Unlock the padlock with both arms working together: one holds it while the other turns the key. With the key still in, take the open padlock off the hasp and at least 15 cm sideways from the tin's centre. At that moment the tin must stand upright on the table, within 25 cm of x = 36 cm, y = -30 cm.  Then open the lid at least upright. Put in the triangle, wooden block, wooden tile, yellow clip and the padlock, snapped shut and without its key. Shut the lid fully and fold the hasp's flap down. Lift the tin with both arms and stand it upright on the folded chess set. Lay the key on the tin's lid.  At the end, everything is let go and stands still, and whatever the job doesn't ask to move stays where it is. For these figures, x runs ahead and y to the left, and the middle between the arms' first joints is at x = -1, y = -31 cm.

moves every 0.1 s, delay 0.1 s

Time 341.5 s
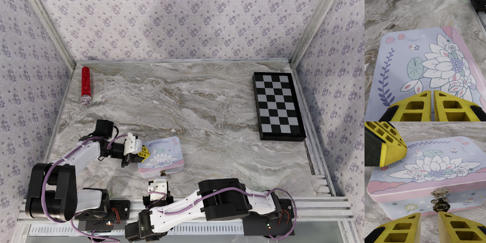C560 R480720317492535594600505507014 L470718341591542501502499400000

R504504503502501494500 L499507500
R504504503502501494500 L499507500
R504504503502501494500 L499506501
R503504503502501495500 L499506501
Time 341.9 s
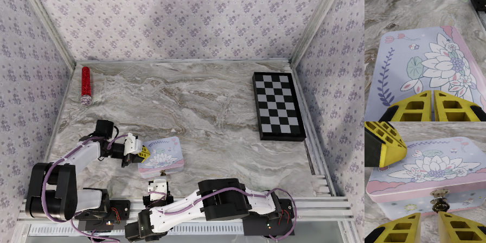C560 R480720317492534594600504507014 L470719341591542501502499400000

R503504503502501495500 L499506500
R503504503502501495500 L499505500
R503504503502501495500 L499505500
R507504506502496495500 L499505500
R511505509503492496500 L499505500
R512507510502489497500 L499505500
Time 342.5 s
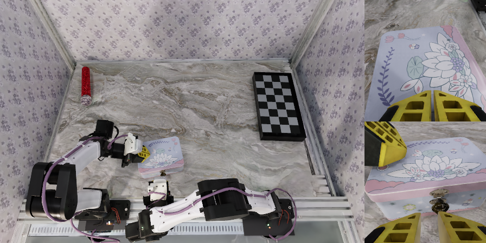C560 R482721318492533594600500508014 L470719341591542501502499400000

R503498508500489503500 L499505500
R491493505500491508500 L499504501
R488495504500493508500 L499503501
R489498503500496506500 L499502501
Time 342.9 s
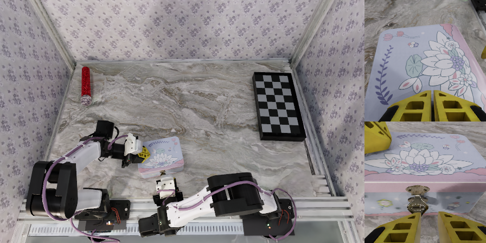C560 R486724321485533593598495517014 L470720341591543501502498400000

R492500503500497505500
R493499503500498505500
R495501503500499504500
R496498503500499504500
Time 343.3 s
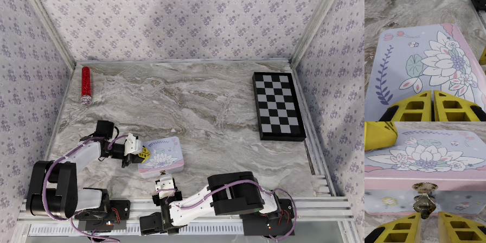C560 R485726322482533593598497520014 L470720341591543501502498400000

R497497502500499504500
R498497502500499503500
R498496501
R498495501500500503500
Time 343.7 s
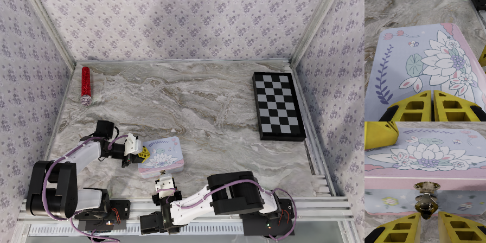C560 R484727322481533593598497521014 L470720341590543501502498400000

R498495501500500503500
R499495501500500503500
R499495501500500503500
R499495501500500503500
R499495501500500503500
R499495501500500503500
R499495501500500503500
R499495501
